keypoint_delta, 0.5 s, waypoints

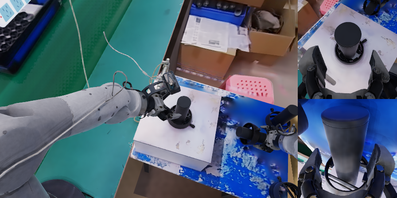R 496 878 312, -14 88 45, -28 40 -87, 85. L 91 635 342, 80 54 27, 32 0 -95, 84. Camera 911, 0 87 50, 100 0 0

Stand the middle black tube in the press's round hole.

R501502500498503495501499503 L543532514501501492502500502
